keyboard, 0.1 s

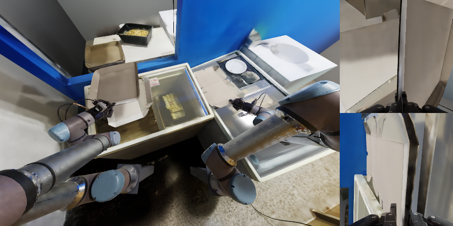R 551 738 499, -59 40 71, 25 92 -31, 16. L -395 549 355, 26 51 82, -18 -81 56, 3. Camera 749, -1 89 46, 100 1 0

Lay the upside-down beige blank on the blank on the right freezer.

R> d5 r11 s6 L> x3
